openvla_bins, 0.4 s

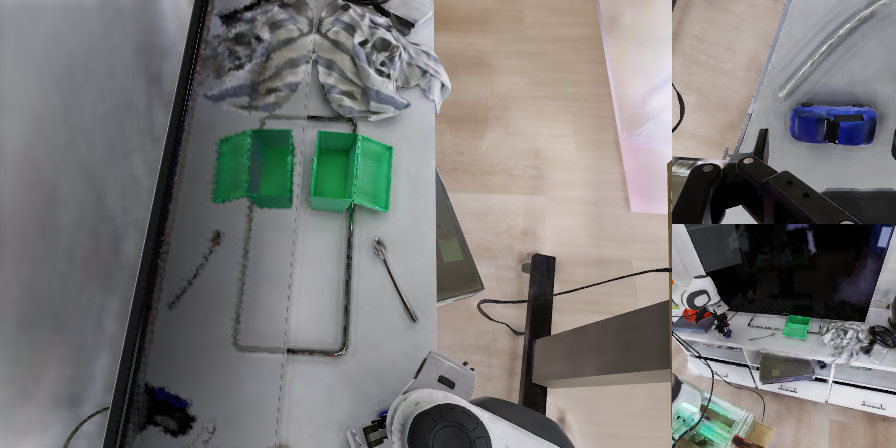R 109 301 733, 2 32 95, -96 29 -7, 87. Camera 828, 1 -35 -94

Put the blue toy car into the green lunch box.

129 131 136 127 129 129 254
